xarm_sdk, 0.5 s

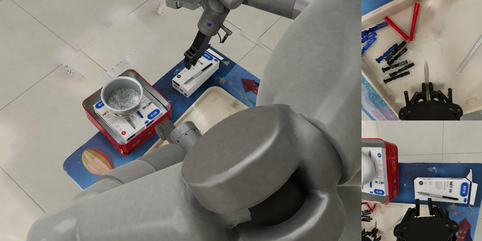R 429 -172 108, 17 25 -95, 5 -97 -24, 19. L 195 83 15, 0 0 -100, -25 -97 0, 7. Camera -33 368 1003, 34 -37 -86, -73 -68 0
right.set_servo_cartesian([428.6, -172.3, 107.7, -165.6, -10.1, 0.3])
right.set_gripper_position(225)
left.set_servo_cartesian([194.9, 83.0, 15.2, 179.8, 0.1, -14.5])
left.set_gripper_position(85)

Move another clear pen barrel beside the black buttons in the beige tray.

right.set_servo_cartesian([428.8, -172.5, 107.9, -165.7, -10.1, 0.3])
right.set_gripper_position(234)
left.set_servo_cartesian([193.9, 83.2, 14.9, 179.8, 0.1, -15.3])
left.set_gripper_position(271)
